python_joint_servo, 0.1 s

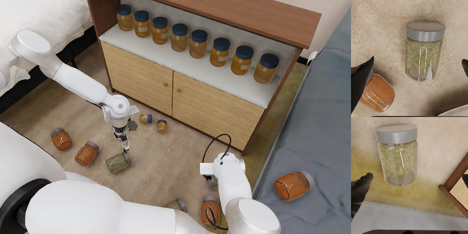R joints 2 30 -75 78 -17 0 -28, 517 -384 157, 38 7 -92, 79 49 36, 101. L joints -16 -68 93 -83 -141 40 -44, 394 93 146, -10 5 -99, -43 -90 -1, 100. Camera 6 -415 1171, 53 29 -80, 51 -86 3
right.servo_j([0.036, 0.517, -1.316, 1.369, -0.292, 0.006, -0.481])
right.gripper.move(0.101)
left.servo_j([-0.277, -1.192, 1.619, -1.450, -2.454, 0.696, -0.770])
left.gripper.move(0.100)

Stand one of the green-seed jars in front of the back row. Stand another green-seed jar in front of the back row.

right.servo_j([0.031, 0.521, -1.324, 1.360, -0.304, 0.019, -0.478])
left.servo_j([-0.292, -1.225, 1.675, -1.438, -2.470, 0.680, -0.736])
left.gripper.move(0.101)
